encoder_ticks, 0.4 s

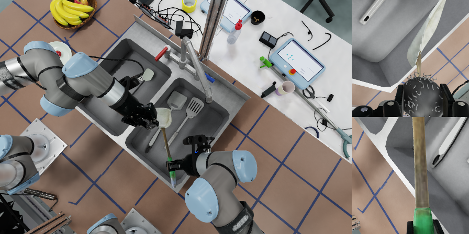R joints 76 -83 87 -62 -71 -65, 433 -250 292, -42 44 -79, 57 -55 -61, 22. L joints -108 -101 -92 -60 51 -70, 500 -103 335, 3 -67 -74, 71 -51 49, 40. Camera 492 -229 976, 13 12 -98, 64 -77 -1
2915,1104,3043,1348,1238,1307,22,824,897,999,1362,2624,1257,40

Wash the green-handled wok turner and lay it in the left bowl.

2860,1247,2962,1589,1318,1178,0,866,960,775,1736,2531,1252,0
